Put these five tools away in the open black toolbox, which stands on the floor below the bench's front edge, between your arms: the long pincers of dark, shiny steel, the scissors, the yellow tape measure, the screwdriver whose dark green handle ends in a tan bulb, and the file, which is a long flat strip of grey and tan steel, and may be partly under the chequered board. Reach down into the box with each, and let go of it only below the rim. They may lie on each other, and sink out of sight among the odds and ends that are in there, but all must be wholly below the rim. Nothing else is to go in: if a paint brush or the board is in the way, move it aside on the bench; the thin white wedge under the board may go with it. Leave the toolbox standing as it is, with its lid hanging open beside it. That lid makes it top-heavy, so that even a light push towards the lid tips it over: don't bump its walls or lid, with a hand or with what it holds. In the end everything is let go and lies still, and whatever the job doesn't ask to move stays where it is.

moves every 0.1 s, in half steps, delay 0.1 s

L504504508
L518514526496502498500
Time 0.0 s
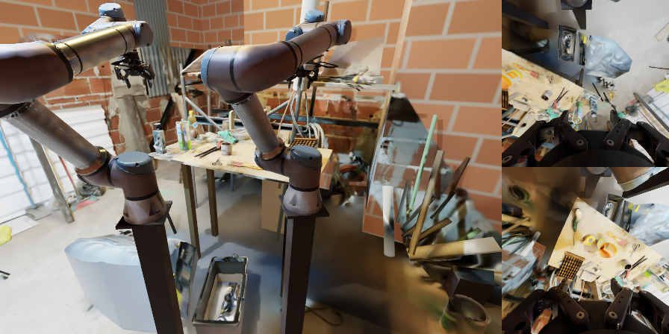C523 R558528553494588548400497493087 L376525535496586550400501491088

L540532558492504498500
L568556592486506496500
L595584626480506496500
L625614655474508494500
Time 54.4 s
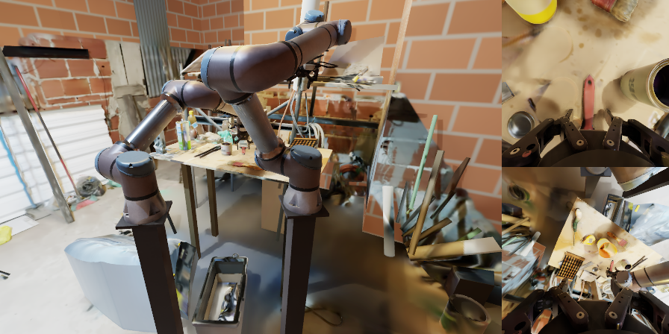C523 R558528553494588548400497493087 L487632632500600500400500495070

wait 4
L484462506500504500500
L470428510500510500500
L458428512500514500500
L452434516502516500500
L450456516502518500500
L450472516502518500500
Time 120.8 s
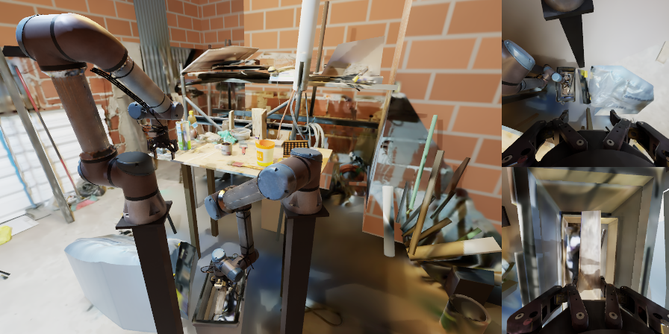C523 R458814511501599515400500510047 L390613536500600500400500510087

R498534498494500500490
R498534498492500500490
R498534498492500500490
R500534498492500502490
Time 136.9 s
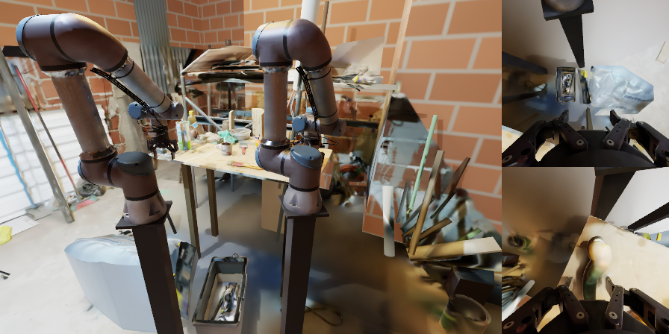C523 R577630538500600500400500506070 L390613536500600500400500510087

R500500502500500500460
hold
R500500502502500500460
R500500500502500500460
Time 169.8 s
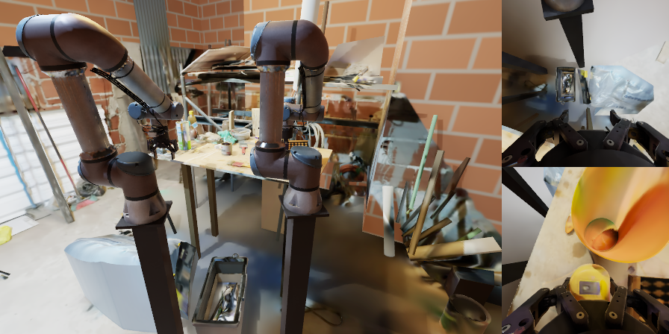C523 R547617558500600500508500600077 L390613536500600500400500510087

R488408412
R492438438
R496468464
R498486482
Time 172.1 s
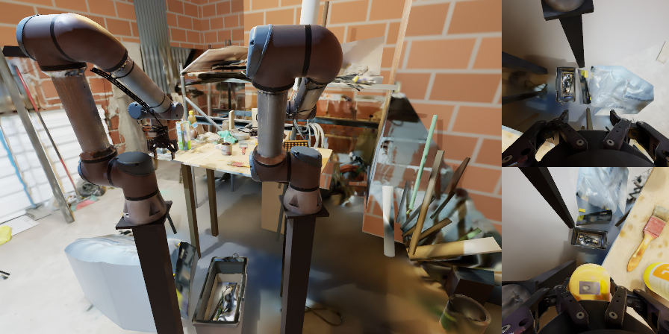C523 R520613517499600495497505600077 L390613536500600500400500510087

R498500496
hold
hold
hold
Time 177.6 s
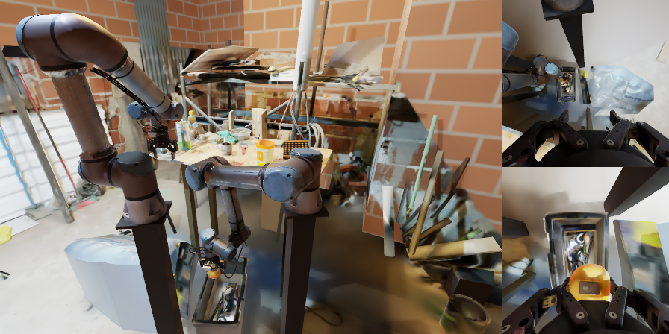C523 R451780506502598522401499512077 L390613536500600500400500510087

R554618510506492498490
R536576504504494498490
R522544502
R510522502
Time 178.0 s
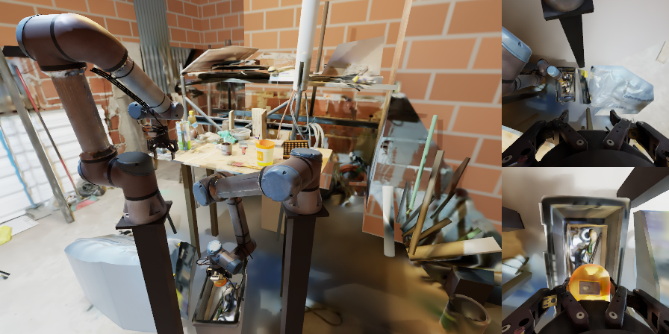C523 R456791507502597524400500510077 L390613536500600500400500510087

R506510502
R502504502
hold
hold
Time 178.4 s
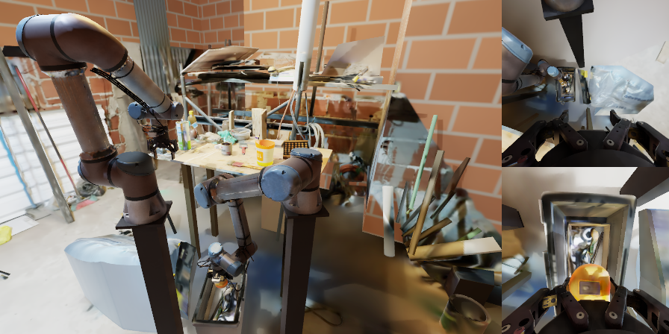C523 R457792507502597524400500509077 L390613536500600500400500510087

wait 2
R500506500
R500514500
R500522500498502500490
R500530500496500500490
R500532500
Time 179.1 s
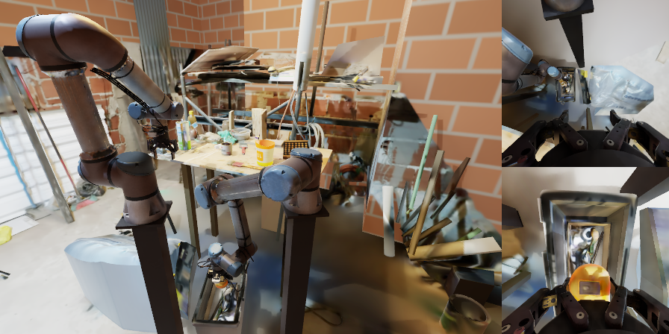C523 R457794507503597524400500509077 L390613536500600500400500510087

R498534498494500502490
R498534498
R500534498
R500534500494500500490
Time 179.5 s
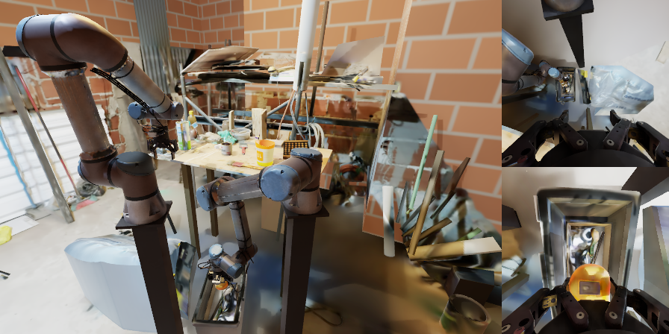C523 R457798507502598522400500509077 L390613536500600500400500510087

R500534500
R500534500
R500532498496500500490
R500532498496500502490
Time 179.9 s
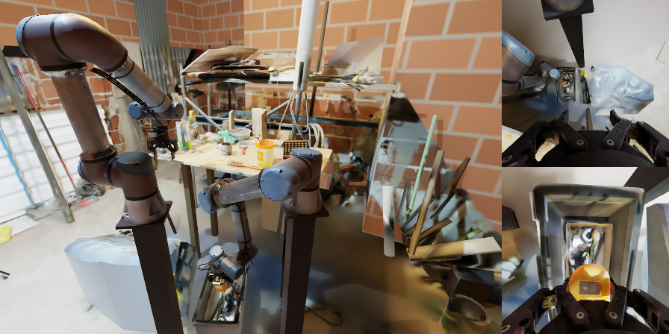C523 R457802508502598520400501510077 L390613536500600500400500510087

R500532498
R498532498494500502490
R498534500
R498534500
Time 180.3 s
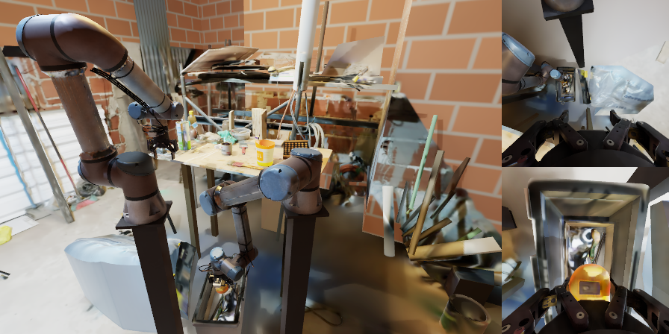C523 R457805508502598519400500510077 L390613536500600500400500510087

R500534500494500500490
R500534498
R500534498
R500534498494500500490
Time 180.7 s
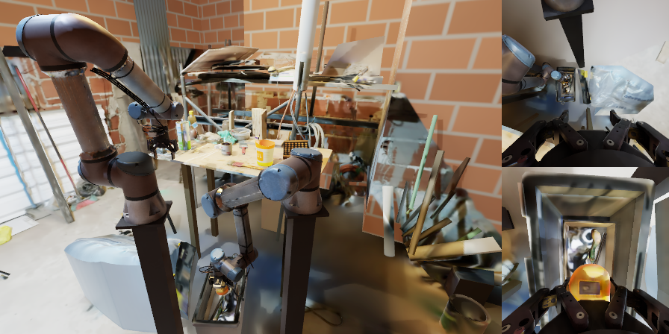C523 R457809508502599517400500510077 L390613536500600500400500510087

R500534498
R500534500
R498532500496500502490
R498532500
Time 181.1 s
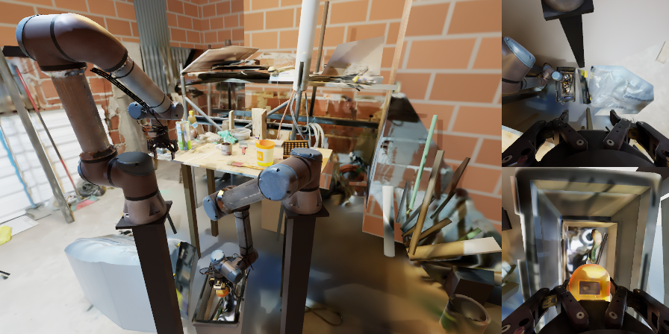C523 R457814508502599515400500510077 L390613536500600500400500510087

R498532498494500502490
R500532498494500502490
R500532498494500500490
R500534500494500500490
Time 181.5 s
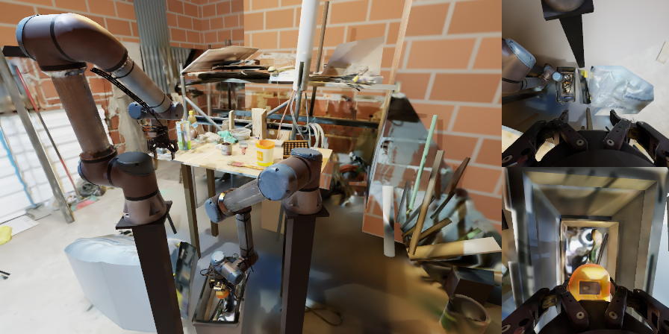C523 R457817508501599513400500510077 L390613536500600500400500510087

R500534500494500500490
R500534500494500502490
R500534500494500502490
R498534500494500502490
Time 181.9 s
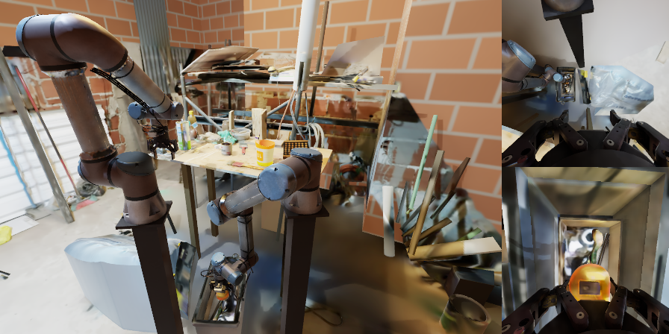C523 R457821508501599511400500510077 L390613536500600500400500510087

R498534500494500502490
R498534500494500500490
R500530498494500500490
R500530498494500500490
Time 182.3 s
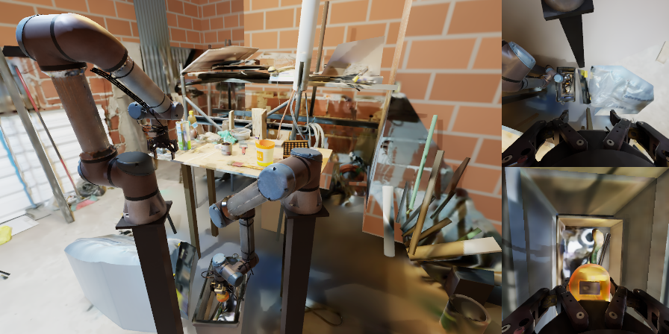C523 R457825509501600509400500510077 L390613536500600500400500510087

R500530498494500500490
R500532500492500502490
R498534500492500502490
R498534500492500502490
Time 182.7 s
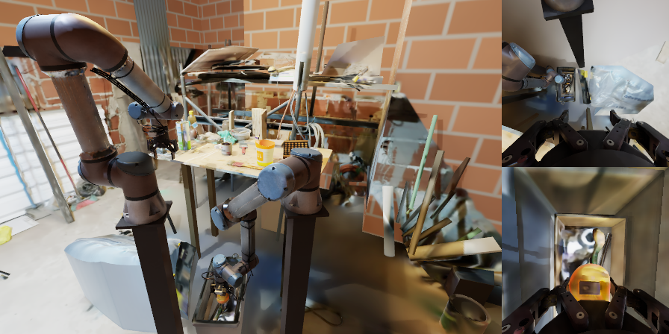C523 R457828509501600507400500510077 L390613536500600500400500510087

R498534500492500502490
R500534500494500502490
R500532500494500500490
R500532500494500500490
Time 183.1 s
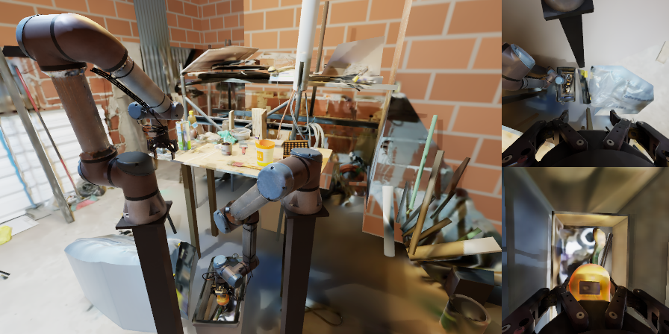C523 R457832509500600504400500510077 L390613536500600500400500510087

R500530500494500500490
R498528498494500500490
R498524498
R498522498494500502490
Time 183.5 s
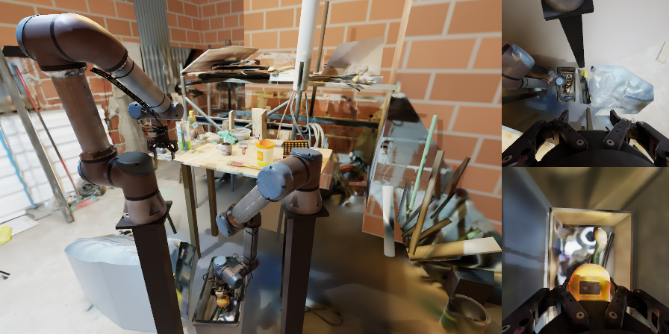C523 R457836509501600502400501510077 L390613536500600500400500510087

R500518498
R500516498
R500512498
R500512498
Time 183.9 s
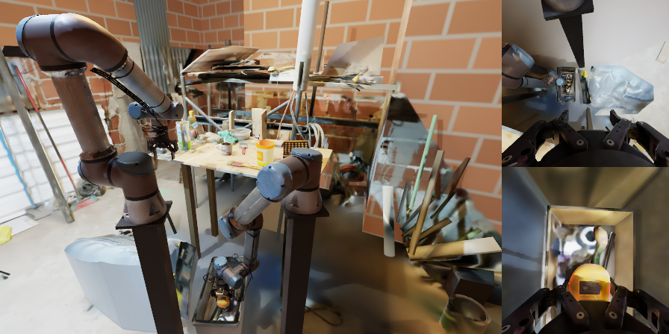C523 R457838509500600500400500510077 L390613536500600500400500510087

R498510498
R498510498
R498508498
R498508498
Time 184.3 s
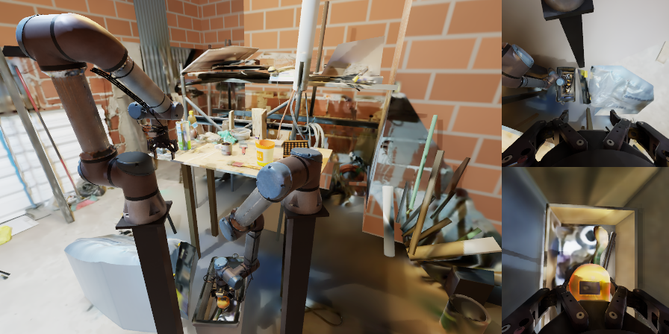C523 R457839509500600500400500510077 L390613536500600500400500510087

R498508498
R498508498
R500510498
R500510498
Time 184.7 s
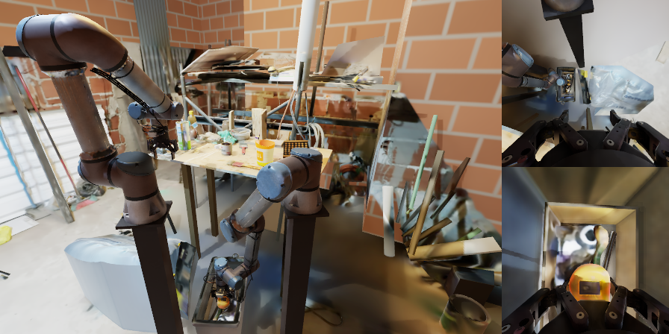C523 R457840510500600500400500510077 L390613536500600500400500510087

R500510498
R498508498
R498508498
R498508498
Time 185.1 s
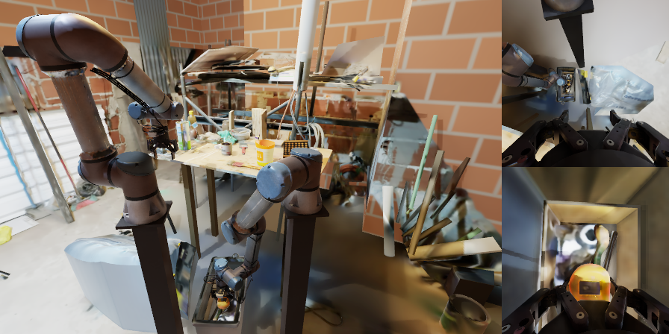C523 R457841510500600500400500510077 L390613536500600500400500510087

R498508496
R498510496
R498510496
R498508496500500500514
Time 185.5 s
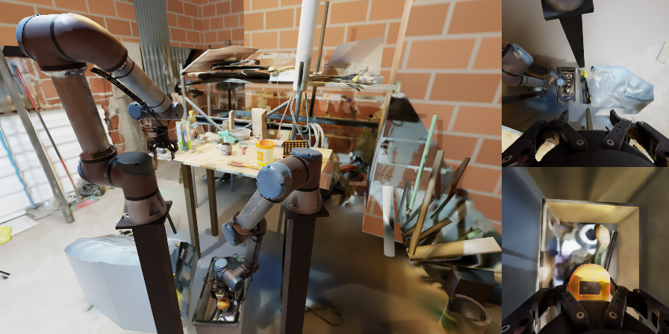C523 R457842510500600500400500510077 L390613536500600500400500510087

R498504496500500500510
R498502496500500500510
R500502498500500500510
R500500498500500500509
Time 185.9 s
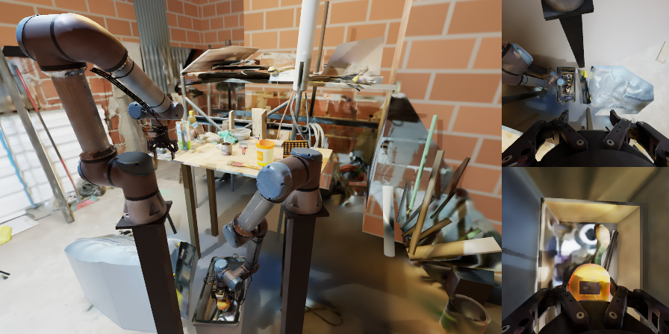C523 R457843509500600500400500510087 L390613536500600500400500510087

hold
hold
hold
hold
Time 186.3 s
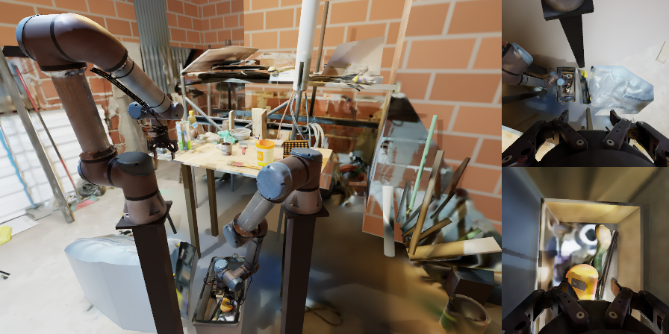C523 R457843509500600500400500510087 L390613536500600500400500510087

hold
hold
R498500504
R498500504
hold
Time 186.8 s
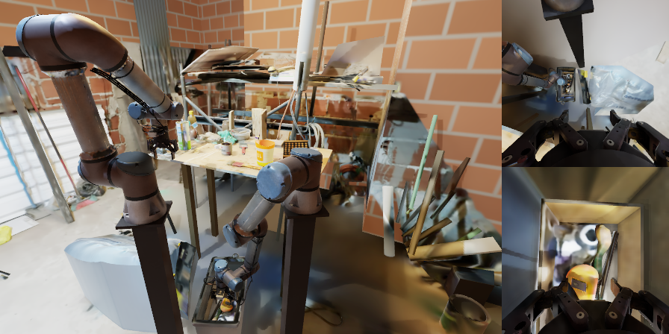C523 R457843509500600500400500510087 L390613536500600500400500510087

hold
hold
R504502496
R504502496
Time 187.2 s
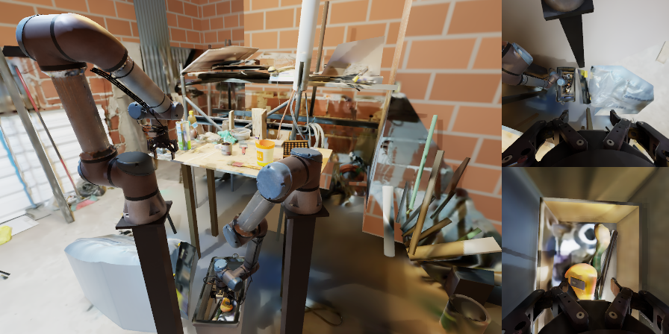C523 R457843509500600500400500510087 L390613536500600500400500510087

hold
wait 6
R498454502504500500500
R498408502506500500500
R496364504510500500500
